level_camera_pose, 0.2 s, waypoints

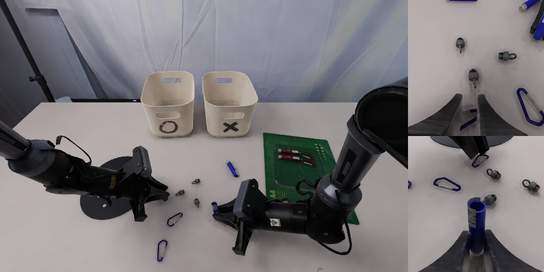R 40 469 229, -81 50 30, 35 1 94, 12. L -109 460 284, 72 65 24, 32 -1 -95, 14. Camera 493, 0 68 74, 100 0 0
R510617307419550530535501594012 L473615321572565524532499405014

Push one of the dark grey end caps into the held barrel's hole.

R510618307420552529535502594000 L475617321569565531541499409013
